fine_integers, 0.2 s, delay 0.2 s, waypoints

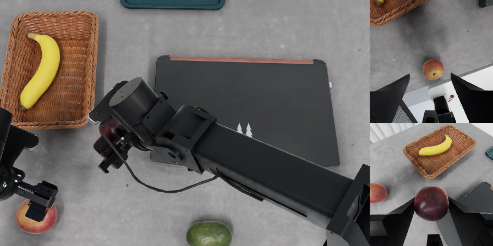R 319 107 133, 40 52 -76, 79 -61 0, 61. L 197 268 130, 10 -3 -99, -39 -92 -1, 84. Camera -3 -4 848, 42 -2 -91, -1 -100 1
31899,10727,13331,-24086,-11853,-8989,6066,19746,26818,13011,30602,-6272,1598,8433

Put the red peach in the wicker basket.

31916,10670,13347,-24181,-11660,-8949,4660,17965,26803,12750,30552,-6682,1185,8514
